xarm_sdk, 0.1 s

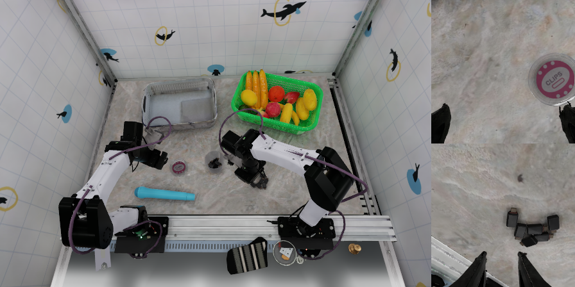R 165 -108 87, -7 -8 -99, 76 -65 0, 26. L 255 264 98, 37 -17 -91, -41 -91 0, 92. Camera -176 -29 971, 48 5 -87, 2 -100 -5
right.set_servo_cartesian([164.9, -108.4, 86.8, -179.9, 6.5, 49.5])
right.set_gripper_position(238)
left.set_servo_cartesian([255.5, 264.0, 98.4, 179.8, -23.8, -23.8])
left.set_gripper_position(847)

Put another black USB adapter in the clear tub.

right.set_servo_cartesian([168.9, -116.2, 50.2, -179.8, 0.8, 44.9])
right.set_gripper_position(247)
left.set_servo_cartesian([255.5, 264.0, 98.5, 179.8, -23.8, -23.8])
left.set_gripper_position(850)
